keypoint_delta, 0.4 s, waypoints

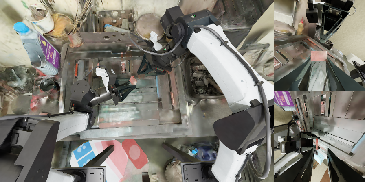R 32 464 199, -63 75 -22, 76 65 3, 35. L -20 504 165, 90 11 41, 41 -46 -79, 37. Camera 605, 1 97 26, 100 -1 0

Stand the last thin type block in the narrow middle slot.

R499491493500497499492493498 L503491505486512525518475468
